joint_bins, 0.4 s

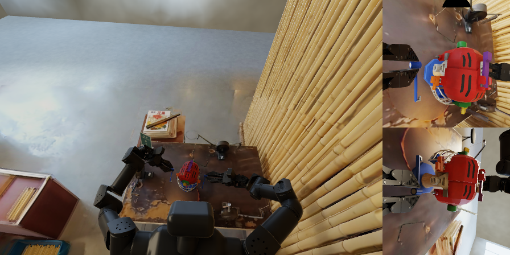R joints -86 -53 139 -84 -68 -36 24, 480 -118 92, 26 86 -44, 96 -26 8, 17. L joints -47 40 -41 -77 3 15 -82, 510 145 122, -2 -64 -77, -100 8 -4, 16. Camera -99 -3 1261, 66 1 -75, 5 -100 2

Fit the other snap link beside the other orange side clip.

150 126 121 128 125 99 113 0 125 120 125 134 126 128 130 0
